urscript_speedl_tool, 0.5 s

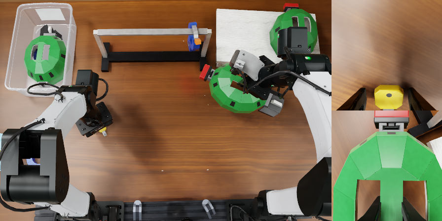R 223 734 327, -39 88 27, 43 -9 90, 18. L -209 881 232, 3 100 -4, 85 -1 53, 42. Camera 894, 0 95 31, 100 0 0

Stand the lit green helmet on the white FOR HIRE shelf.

speedl(in_tool([0.056, 0.205, 0.022, -0.51, -0.01, 1.04]), a=5) # right
rq_move(255) # right
speedl(in_tool([0.000, 0.000, 0.000, 0.00, 0.00, 0.00]), a=5) # left
rq_move(142) # left
